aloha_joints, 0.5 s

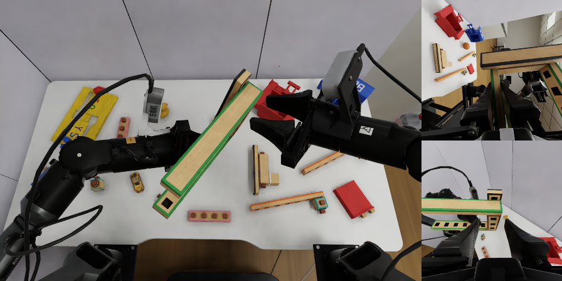R joints 27 61 -74 44 49 -31, 228 -68 465, 46 83 -32, 81 -54 -24, 55. L joints -29 65 -58 -68 49 -13, 206 23 388, 22 -92 -31, 10 -30 95, 15. Camera 12 8 854, 40 3 -92, 0 -100 -4
[-0.507, 1.136, -1.020, -1.186, 0.855, -0.225, 0.16, 0.471, 1.067, -1.297, 0.769, 0.857, -0.546, 0.55]

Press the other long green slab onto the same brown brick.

[-0.508, 1.132, -1.026, -1.184, 0.857, -0.231, 0.00, 0.543, 1.114, -1.239, 0.782, 0.723, -0.575, 0.54]
